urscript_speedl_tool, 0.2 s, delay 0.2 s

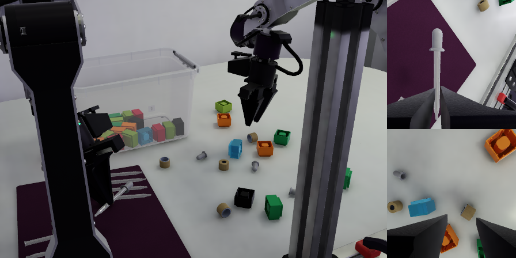R 135 457 943, -14 99 -5, 51 11 85, 34. L -141 436 605, 44 87 -22, 79 -49 -37, 5. Camera 518, 0 46 89, 100 0 0

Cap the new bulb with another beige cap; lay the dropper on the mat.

speedl(in_tool([-0.001, 0.008, 0.019, 0.02, -0.06, 0.16]), a=5) # right
rq_move(153) # right
speedl(in_tool([0.000, 0.000, 0.000, 0.00, 0.00, 0.00]), a=5) # left
rq_move(255) # left
